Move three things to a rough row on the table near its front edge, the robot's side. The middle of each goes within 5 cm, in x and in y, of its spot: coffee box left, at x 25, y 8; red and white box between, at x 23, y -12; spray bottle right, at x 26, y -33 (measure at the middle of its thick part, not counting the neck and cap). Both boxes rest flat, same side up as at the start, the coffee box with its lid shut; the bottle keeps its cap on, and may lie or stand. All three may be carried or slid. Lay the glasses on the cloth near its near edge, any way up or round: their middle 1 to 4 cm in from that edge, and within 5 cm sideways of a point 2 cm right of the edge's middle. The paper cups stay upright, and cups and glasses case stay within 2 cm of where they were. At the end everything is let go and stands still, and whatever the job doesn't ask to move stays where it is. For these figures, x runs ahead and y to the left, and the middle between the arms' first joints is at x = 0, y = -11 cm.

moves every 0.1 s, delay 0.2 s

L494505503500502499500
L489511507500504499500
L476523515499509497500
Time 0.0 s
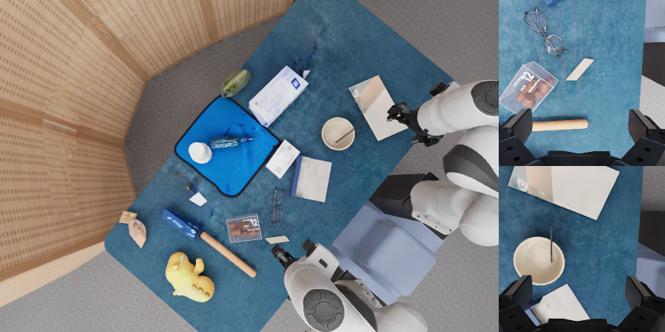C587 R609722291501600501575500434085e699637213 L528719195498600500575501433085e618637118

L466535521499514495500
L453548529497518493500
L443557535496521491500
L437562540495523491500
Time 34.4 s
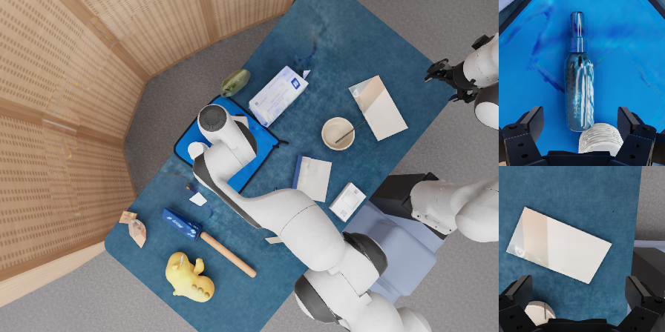C587 R640726322500600500577500436085e694634218 L475767289501600500510500401066e548672200

L493545502500495501500
L492547502500495501500
L493542502500496501500
L493536502499496501500
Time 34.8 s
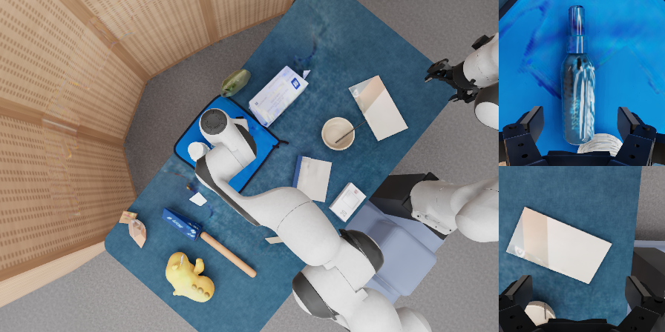C587 R640726322500600500577500436085e694634218 L475777289501600501512501401066e547675201

L494527503499497501500
L493522504500497501500
L493518505500497501500
L492517505500497501500
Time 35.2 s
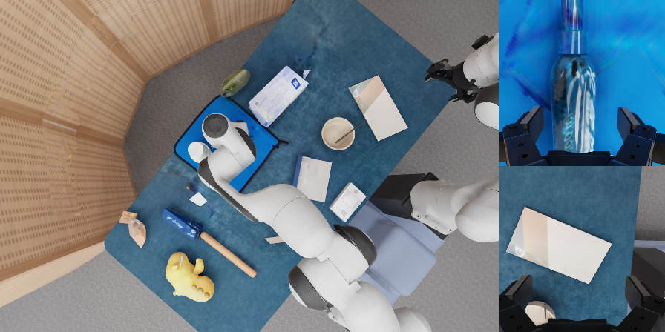C587 R640726322500600500577500436085e694634218 L475787288501600500512500401066e546680203

L493513505500497501500
L492509506500497501500
L492505506500497501500
L492503507500497501500
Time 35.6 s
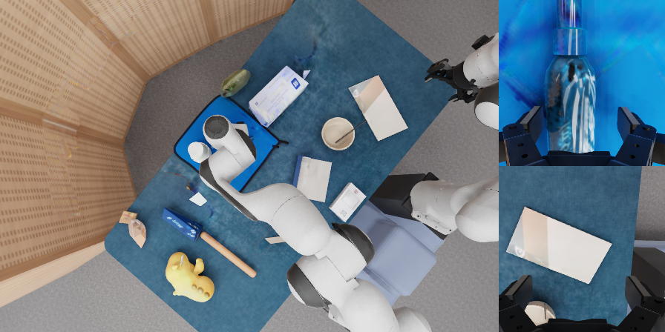C587 R640726322500600500577500436085e694634218 L475791288501600500512500401066e545681203

L492503506500497501500
L493504506500497501500
L493504505
L495502504
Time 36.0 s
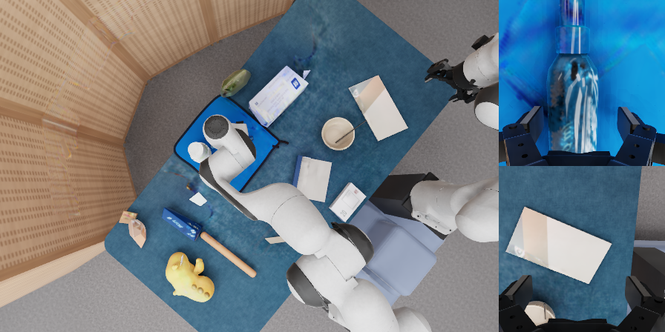C587 R640726322500600500577500436085e694634218 L475792288501600500513500401066e545682204

L496500502
L498498501
L500497499
L501497499
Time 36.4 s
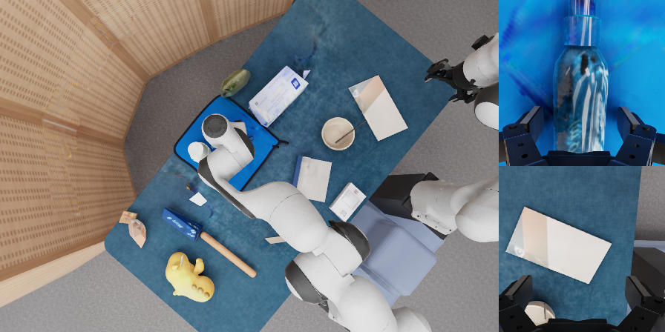C587 R640726322500600500577500436085e694634218 L473793290500600501515500401066e544685204

L501498498
L501499498
L501499498
L501499498
L501499498
L501499498
L501499498
L501499498
L502499498
L502499499
L502499499
L502499499
L502499499
L501499499500500500460
L501498499500500500460
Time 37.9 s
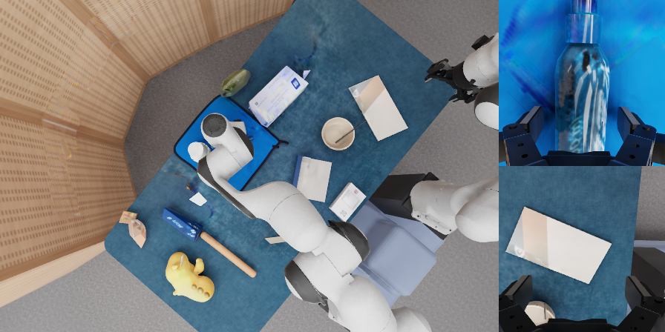C587 R640726322500600500577500436085e694634218 L473793290500600500515500401066e544685204

L501498499500500500460
L501499500500500500460
L501499500500500500461
L500499501500500500461
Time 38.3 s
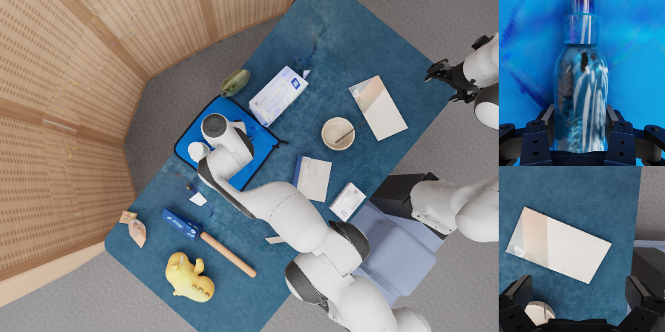C587 R640726322500600500577500436085e694634218 L473793289500600500515500401039e544685204

L499499501500500500461
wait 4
L499491501
L499483501
L503468499
L507456497
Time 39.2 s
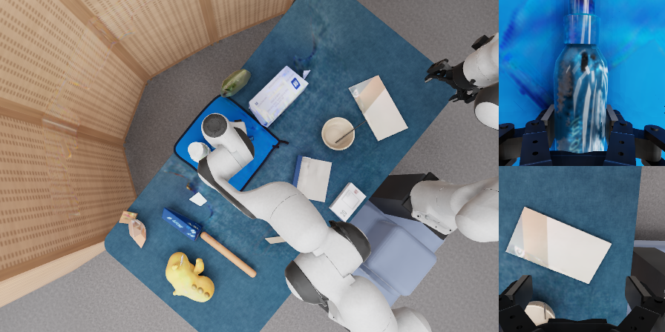C587 R640726322500600500577500436085e694634218 L473792289501600500515500401039e545684204

L525454489
L542457481500498500490
L562464472
L574470465499497501490
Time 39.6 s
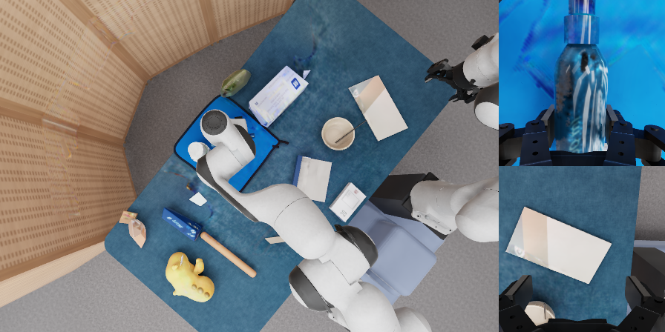C587 R640726322500600500577500436085e694634218 L476780290501600501515501401039e547676202

L580474461499497501464
L581475458500496501476
L579474458500497502490
L576474458500497502500
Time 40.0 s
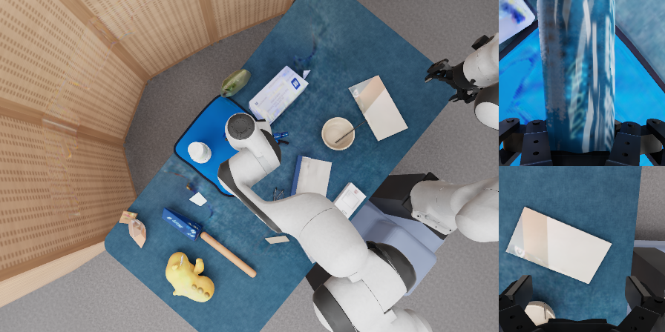C587 R640726322500600500577500436085e694634218 L496771284502600500518500402006e558659195

L575476461500497503500
L575478465501497503500
L576483471501497503498
L578488476502497503498
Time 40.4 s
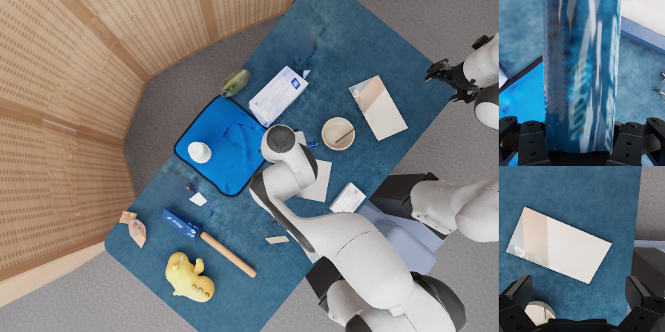C587 R640726322500600500577500436085e694634218 L521764274503600499522498403002e570644184

L579494483502497503498
L579499488502497503498
L578505494502498503498
L577510499502498503498
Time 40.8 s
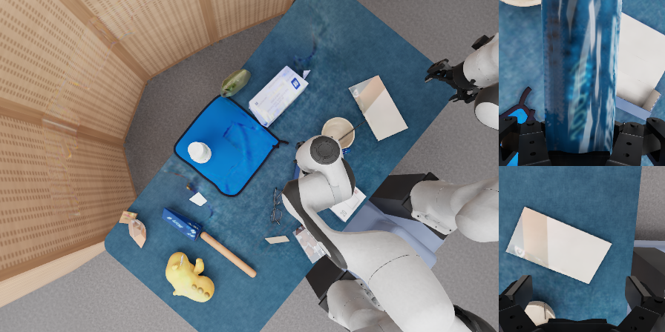C587 R640726322500600500577500436085e694634218 L546761268503600499526498404002e580636175

L575515504502498503498
L574519508502498503498
L574521512502497503498
L573524515502497503498
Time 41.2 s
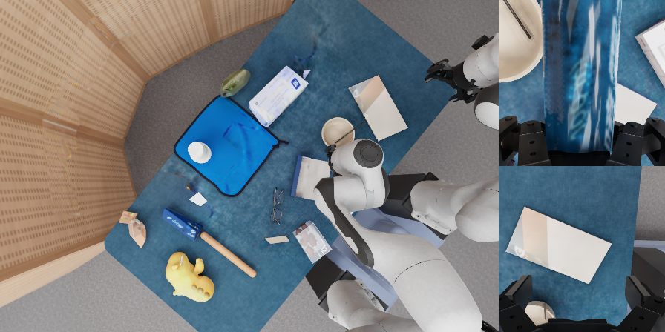C587 R640726322500600500577500436085e694634218 L572764267502600499529498404002e586635172

L574528518502498502498
L574532520502498501498
L566538521502498501498
L559542523501498501498
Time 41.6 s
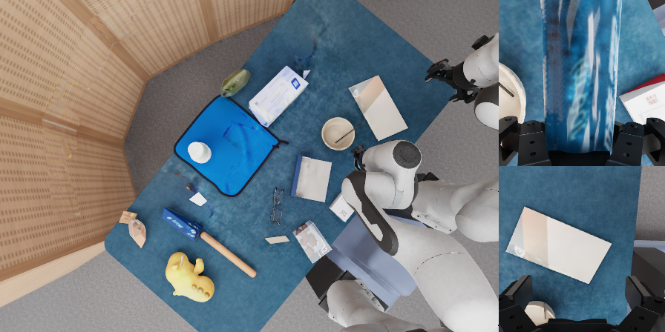C587 R640726322500600500577500436085e694634218 L596769267501600499533499406002e591636175

L542546524
L528548523
L514544522e501528542
L505537520e498525535
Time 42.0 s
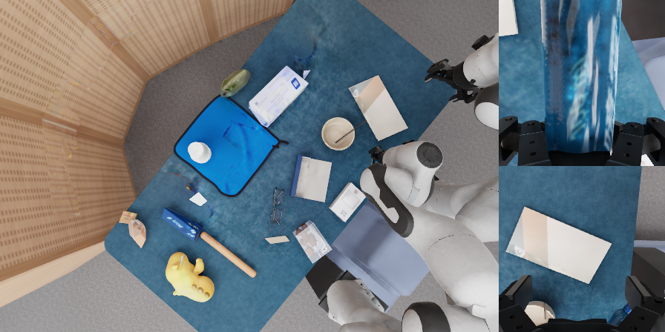C587 R640726322500600500577500436085e694634218 L614779268500600499535499406002e595640183

L502530519
L502524518
L502516518
L503511517
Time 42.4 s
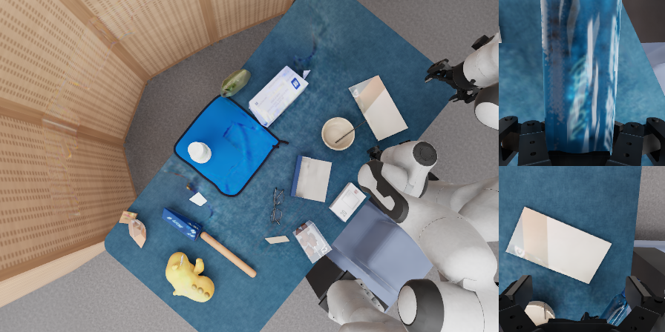C587 R640726322500600500577500436085e694634218 L615789269499600498535499406002e596645190

L503508517
L503506516
L503506516
L502507515
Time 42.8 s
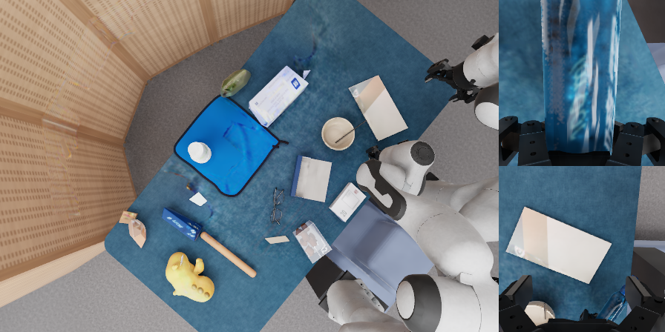C587 R640726322500600500577500436085e694634218 L615791270499600498535499406002e596646192

L502507513502500499540
L502506509501500499540
L501504505501500500540
L501502501500500500540
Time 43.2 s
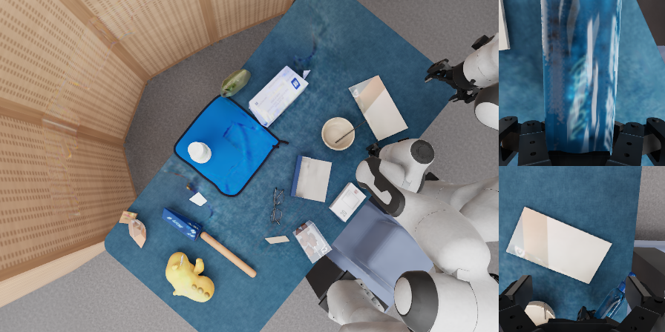C587 R640726322500600500577500436085e694634218 L616792273500600500535500406010e596647194

L501499499500500500537
L501498497500500500524
L501499496499500500511
L499499496
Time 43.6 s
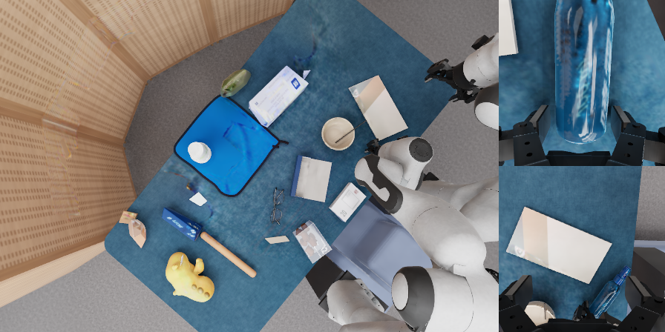C587 R640726322500600500577500436085e694634218 L616793275500600501535501406060e595649195

L498499496
L498499496
L498499496
L498499497
L499499497
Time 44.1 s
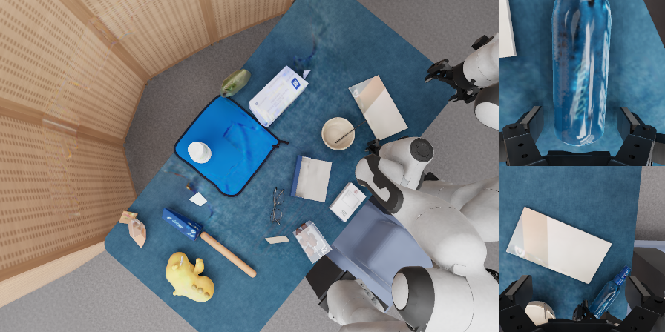C587 R640726322500600500577500436085e694634218 L616793275500600501535501406066e595649195

L499499498
L499498499
L499498499
L499498499
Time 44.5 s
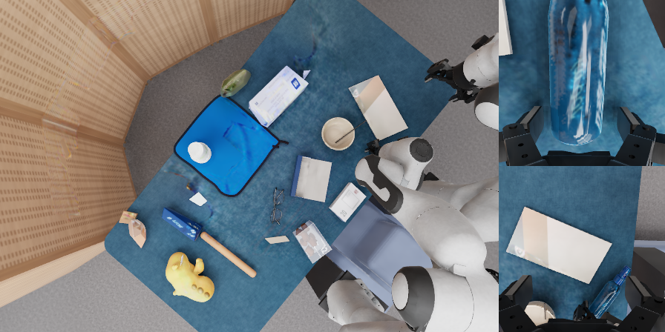C587 R640726322500600500577500436085e694634218 L616793274500600500535500406066e595649195

L499498499
L500498499
L500498499
L500498500
L500498500
L500498499
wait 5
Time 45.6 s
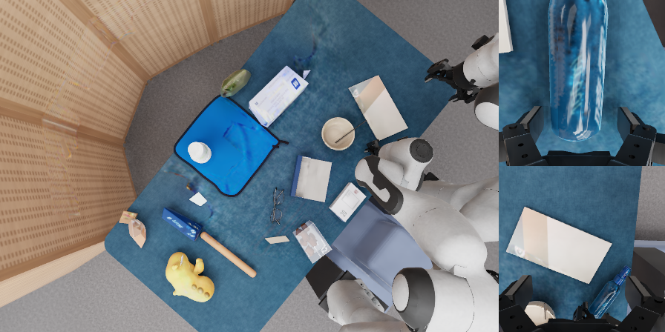C587 R640726322500600500577500436085e694634218 L616793274500600500535500406066e595648195

hold
L501492501
L501484501
L498467499
L495453498
L478451489500494502500
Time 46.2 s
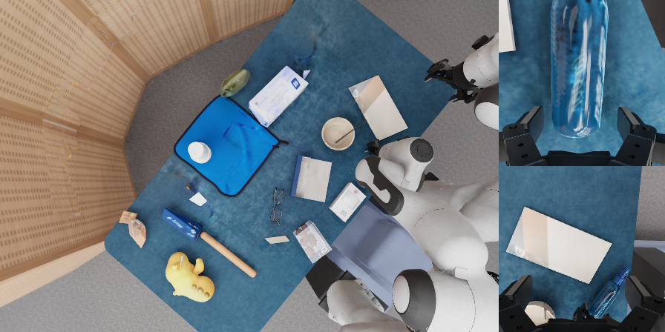C587 R640726322500600500577500436085e694634218 L616791274500600500536500407066e595647193

L462454479500487504500
L441467469500479505500
L427479462500474506500
L420487459500472507500
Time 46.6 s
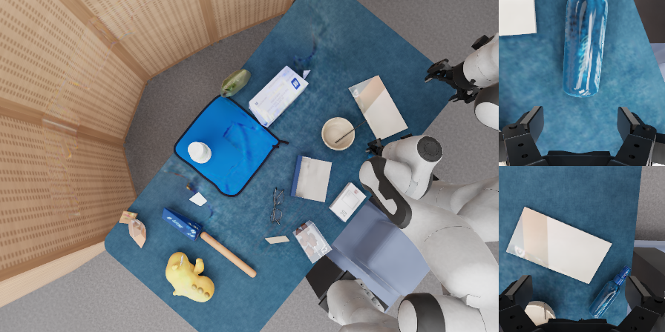C587 R640726322500600500577500436085e694634218 L610777272498600500542501409066e594640184

L418491459500471508500
L419490460500472509500
L420489462500472510500
L420487464500473510500
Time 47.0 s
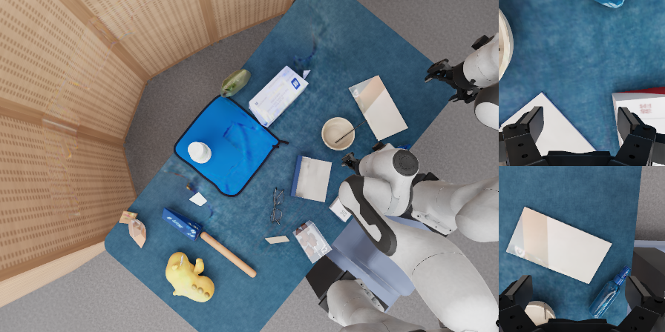C587 R640726322500600500577500436085e694634218 L587773260493600497567502426066e590635173

L420486464500473510500
L419486464500473510500
L418487464499473510500
L421488466499473510500
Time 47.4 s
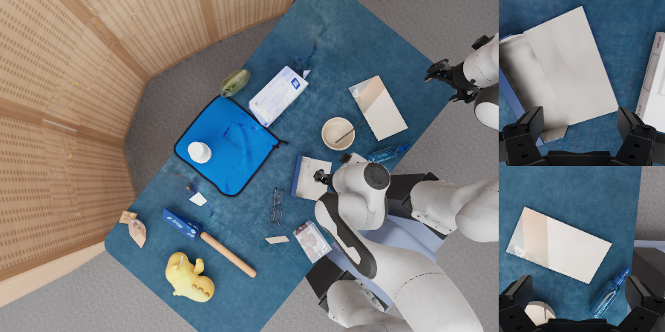C587 R640726322500600500577500436085e694634218 L563770247488599492586507449066e586632165

L424490468499474510500
L437501474500480509500
L449511479500485508500
L466519487500492507500
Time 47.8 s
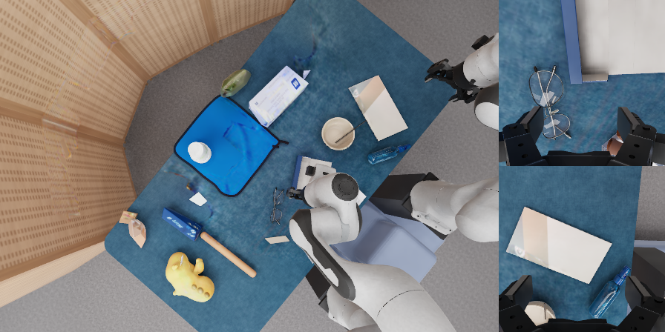C587 R640726322500600500577500436085e694634218 L541768236485598486596512476066e582631160

L477524495500497506500
L485522502500500505500
L488518505499501504500
L488512507499501504500
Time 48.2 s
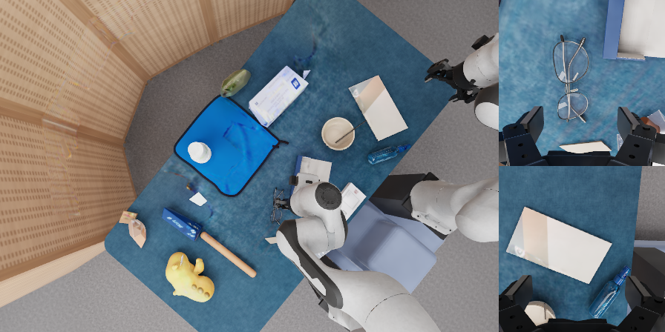C587 R640726322500600500577500436085e694634218 L532770229483597485598515486066e581631160

L488509507500501504500
L488506508500501504500
L488506508500501504500
L489506507499501504500
